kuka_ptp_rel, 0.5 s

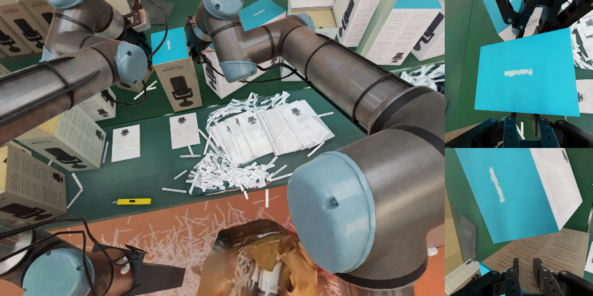R joints 122 -46 60 -143 -79 -79, 678 259 225, 41 49 -77, -77 -27 -58, 25. L joints 78 -82 106 -140 -92 -119, 634 380 228, 42 -12 -90, -87 -32 -37, 26. Camera 77 2 749, 44 16 -88, 18 -98 -9

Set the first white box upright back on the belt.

R: PTP_REL {A1 -0.15, A2 0.17, A3 0.95, A4 -1.08, A5 0.08, A6 -0.12}
L: PTP_REL {A1 0.28, A2 0.36, A3 0.92, A4 -1.27, A5 -0.11, A6 0.24}
L: GRIP(26.4)
